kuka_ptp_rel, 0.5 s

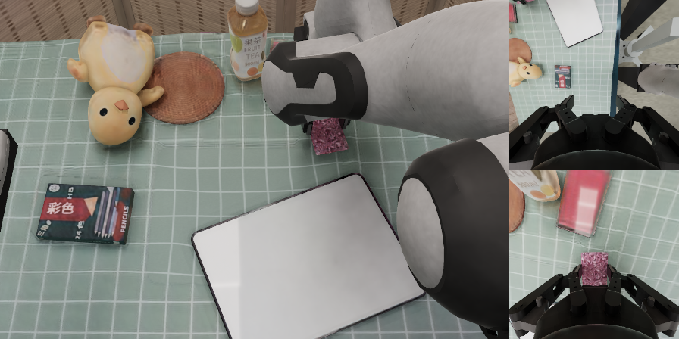R joints 7 41 3 -99 -3 142 -45, 669 -136 38, 4 1 -100, 20 -98 0, 50. L joints 0 -41 1 -154 0 113 45, 327 255 310, 0 -1 -100, -100 -1 0, 85. Camera 103 -13 867, 50 0 -87, -1 -100 0

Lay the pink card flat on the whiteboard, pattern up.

R: PTP_REL {A1 1.92, A2 -7.50, A3 0.06, A4 -13.62, A5 -0.10, A6 6.11, A7 2.47}
R: GRIP(40.1)
